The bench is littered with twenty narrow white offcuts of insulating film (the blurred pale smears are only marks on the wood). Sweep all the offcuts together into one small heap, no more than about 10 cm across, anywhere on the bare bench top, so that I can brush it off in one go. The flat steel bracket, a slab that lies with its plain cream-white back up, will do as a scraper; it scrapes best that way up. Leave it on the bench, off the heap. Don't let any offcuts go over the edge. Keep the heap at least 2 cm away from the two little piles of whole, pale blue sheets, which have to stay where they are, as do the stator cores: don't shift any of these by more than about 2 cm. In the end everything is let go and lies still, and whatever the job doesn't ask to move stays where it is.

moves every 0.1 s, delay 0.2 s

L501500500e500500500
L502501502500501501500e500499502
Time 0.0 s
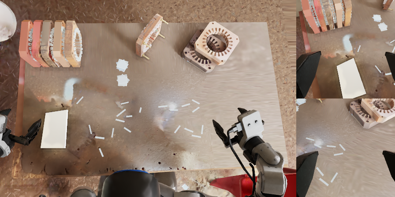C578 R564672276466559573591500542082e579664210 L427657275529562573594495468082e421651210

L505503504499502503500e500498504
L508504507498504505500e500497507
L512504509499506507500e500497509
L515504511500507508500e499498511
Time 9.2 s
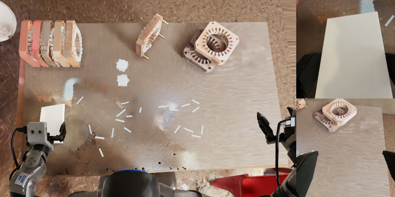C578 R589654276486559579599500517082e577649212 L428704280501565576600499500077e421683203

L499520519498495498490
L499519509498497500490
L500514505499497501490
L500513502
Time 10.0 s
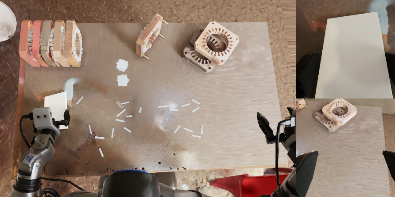C578 R589654276486559579599500517082e577649212 L427712287496564576600498507077e421685210

L521508497497507500490
L527508496497509500490
L531508496496510500490
L534508495496512500490
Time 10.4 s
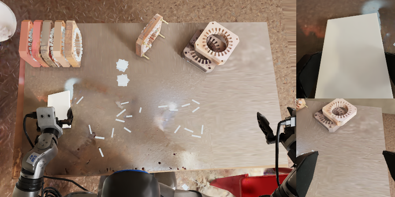C578 R589654276486559579599500517082e577649212 L433712288500563577600498501077e421686211

L535508495496513500490
L535508494496513500490
L535508494496513501490
L535508494496514501490
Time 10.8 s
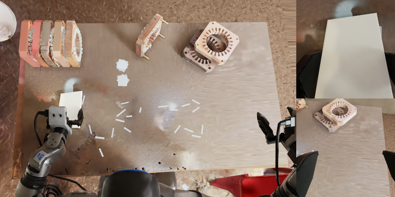C578 R589654276486559579599500517082e577649212 L444712288510563577599498489077e422687214

L535507494496515501490
L534507493496515501490
L534508493496515501490
L534507493497516501490
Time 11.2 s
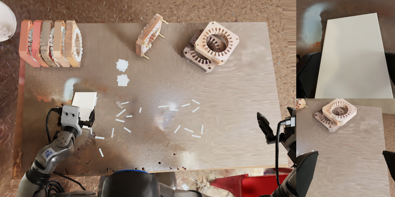C578 R589654276486559579599500517082e577649212 L454712288520564574597498476077e422688218

L534507493497516501490
L534507493497517501490
L534507493497517501490
L533507493497518501490
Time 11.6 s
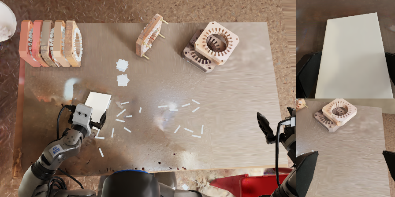C578 R589654276486559579599500517082e577649212 L465712288532564570591498460077e423688223

L532507493497518501490
L532507493497518502490
L532507493498518502490
L531507493498519502490
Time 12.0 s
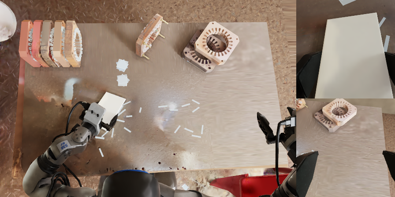C578 R589654276486559579599500517082e577649212 L478712287547564561580497440077e426690230

L529507494498518502490
L525507495498516503490
L521507496498514503490
L515506496498510503490
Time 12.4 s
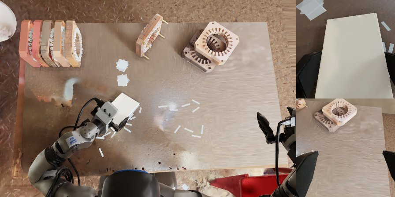C578 R589654276486559579599500517082e577649212 L487712286557564552569497427077e429690236

L510505497498507503490
L505503496498505503490
L503500496498503503490
L497496497
